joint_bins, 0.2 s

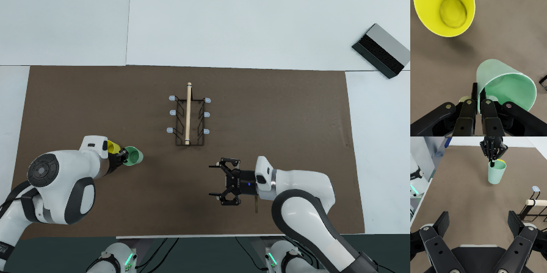R joints 46 -17 -17 -142 75 135 -114, 399 -23 238, 2 87 -49, 100 -1 2, 88. L joints -3 -14 -11 -140 -9 131 -46, 464 315 130, 6 -9 -99, 66 -74 11, 6. Camera 457 13 876, 14 -3 -99, 0 -100 3

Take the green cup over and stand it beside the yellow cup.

129 128 127 128 128 128 128 254 130 131 129 127 128 132 120 0
